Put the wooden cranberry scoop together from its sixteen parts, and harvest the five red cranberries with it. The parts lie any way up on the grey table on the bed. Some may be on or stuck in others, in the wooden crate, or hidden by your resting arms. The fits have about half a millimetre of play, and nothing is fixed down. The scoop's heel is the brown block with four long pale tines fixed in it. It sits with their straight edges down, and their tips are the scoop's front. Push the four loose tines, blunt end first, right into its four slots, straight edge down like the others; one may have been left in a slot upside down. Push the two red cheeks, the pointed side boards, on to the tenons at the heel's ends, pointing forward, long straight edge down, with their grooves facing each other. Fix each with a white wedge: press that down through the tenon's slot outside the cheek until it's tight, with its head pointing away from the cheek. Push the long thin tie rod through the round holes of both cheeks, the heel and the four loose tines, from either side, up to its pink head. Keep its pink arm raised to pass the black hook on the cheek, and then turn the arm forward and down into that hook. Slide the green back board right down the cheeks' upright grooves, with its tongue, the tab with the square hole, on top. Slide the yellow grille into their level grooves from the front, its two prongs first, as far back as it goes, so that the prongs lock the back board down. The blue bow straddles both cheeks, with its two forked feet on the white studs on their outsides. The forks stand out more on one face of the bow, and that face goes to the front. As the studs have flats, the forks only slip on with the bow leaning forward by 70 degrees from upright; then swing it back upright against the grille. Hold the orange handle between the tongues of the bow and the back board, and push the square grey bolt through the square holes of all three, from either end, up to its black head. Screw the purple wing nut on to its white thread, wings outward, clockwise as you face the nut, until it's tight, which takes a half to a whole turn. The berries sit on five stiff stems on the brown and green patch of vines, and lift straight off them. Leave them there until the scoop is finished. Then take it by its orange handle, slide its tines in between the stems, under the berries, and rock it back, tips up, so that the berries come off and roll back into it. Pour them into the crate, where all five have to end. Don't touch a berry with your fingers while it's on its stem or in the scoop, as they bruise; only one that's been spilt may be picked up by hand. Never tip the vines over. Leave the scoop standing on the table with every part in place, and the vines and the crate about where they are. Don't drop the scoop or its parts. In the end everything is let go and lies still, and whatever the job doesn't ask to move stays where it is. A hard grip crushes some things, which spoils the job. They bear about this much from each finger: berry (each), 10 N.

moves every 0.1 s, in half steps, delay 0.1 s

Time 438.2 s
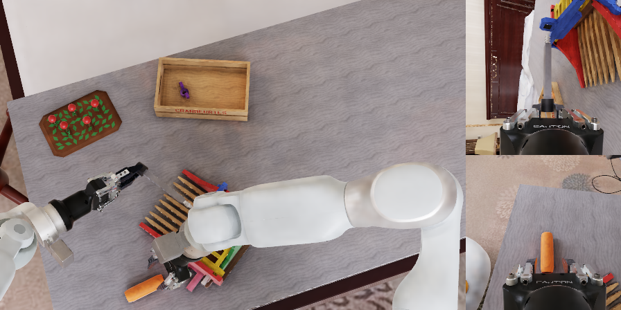C570 R465828300453586477454499589046e576716313 L458811354577525558484597480023e390735242

R499502496
hold
hold
hold
hold
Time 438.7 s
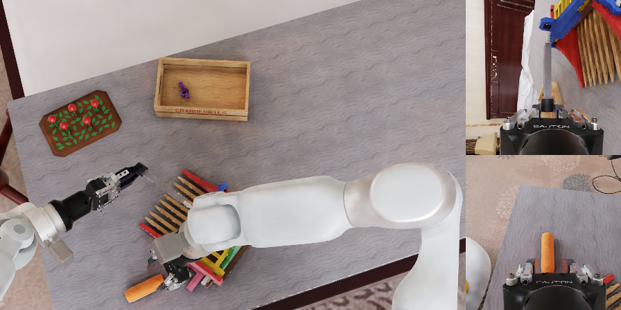C570 R464829299453585477454499589046e575717313 L458811354577525559484597480023e390734242

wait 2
R489520493
R479542487
R477546484
R480540489
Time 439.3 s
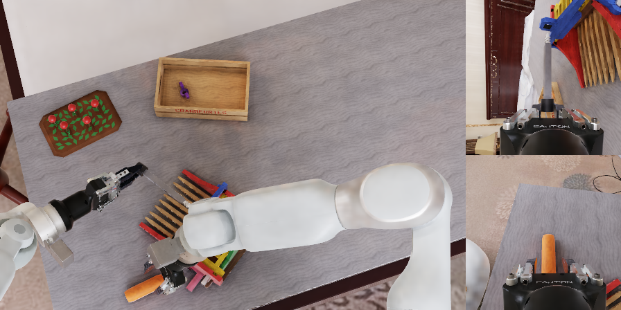C570 R461835297453585477454499589046e572720314 L458811354577525559484597480023e390734242

R485528494
R491522496
R496510501500500498460
R500504502500500498460
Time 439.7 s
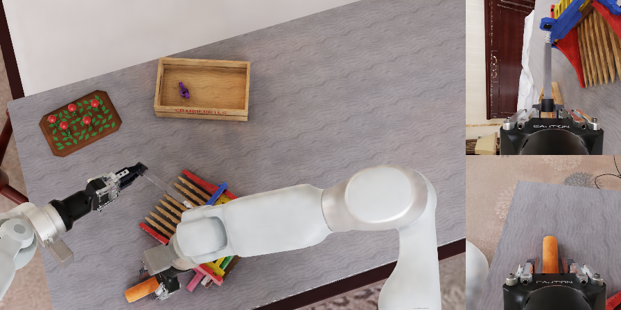C570 R459839296454586477454500589035e569724315 L458811354577525559484597480023e390734242

R500500502500500500466e504508501
R500500502500500500474
R501500502500500500474
R501500504500500500474
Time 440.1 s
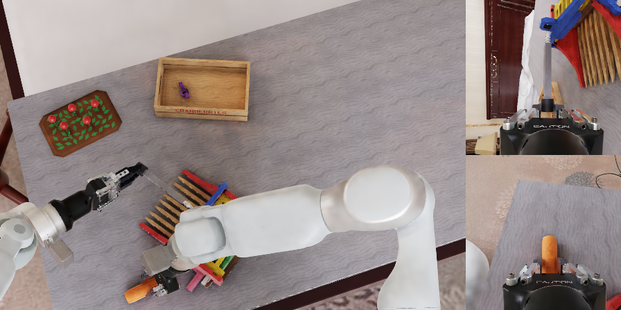C570 R459839296454586476454500589027e569724315 L458811354577525559484597480023e390734242

R501486504
R501474502
R498446501
R498426500
